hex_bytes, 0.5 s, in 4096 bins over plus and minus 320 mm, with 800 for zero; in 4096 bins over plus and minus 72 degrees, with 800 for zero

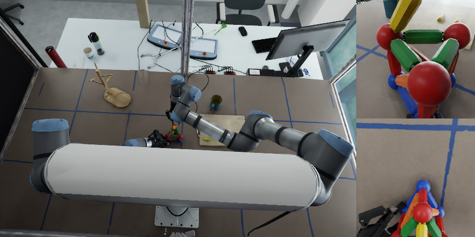R -6 1322 614, -3 88 -47, 100 3 -2, 35. L -63 1468 545, 68 64 36, 46 0 -89, 34. Camera 1489, 1 90 44, 100 -1 0

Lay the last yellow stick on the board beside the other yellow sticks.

8017FD8837FC8007F7981800800800800800800FF1
